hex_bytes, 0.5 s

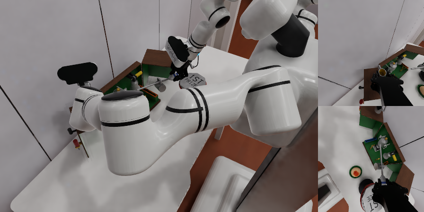R 61 653 726, -31 92 22, -43 -34 83, 24. L -227 617 560, -23 70 68, 95 2 30, 32. Camera 849, 0 76 66, 100 0 0

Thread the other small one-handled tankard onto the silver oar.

800800800800800800BEB803B518A17F7A638D9A9D
